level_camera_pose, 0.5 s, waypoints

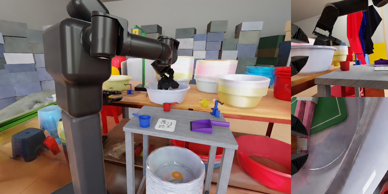R 125 314 1094, -13 94 33, -87 5 -50, 34. L -173 272 977, 100 -10 0, 10 99 11, 25. Camera 360, 0 28 96, 100 0 0
R531579523487594533413505450034 L457568494600490500510599511025

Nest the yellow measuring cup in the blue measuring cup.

R531566523488594533413506451034 L457568494600490500510599511026
